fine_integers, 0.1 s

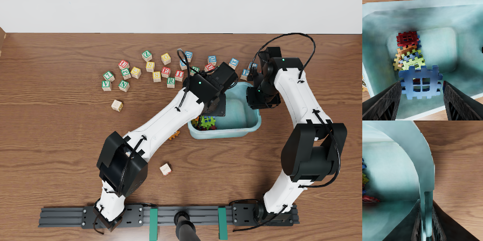R 364 -244 103, -1 1 -100, 6 -100 -1, 13. L 334 -76 153, 23 -23 -95, -10 -97 21, 55. Camera 20 37 893, 35 -2 -94, -1 -100 2
36354,-24439,10315,-31286,-953,228,1290,33438,-7639,15350,28959,-1110,3574,5527

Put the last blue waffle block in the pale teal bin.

36325,-24433,10326,-31287,-946,252,572,31722,-4064,16337,28781,-2346,3926,6994
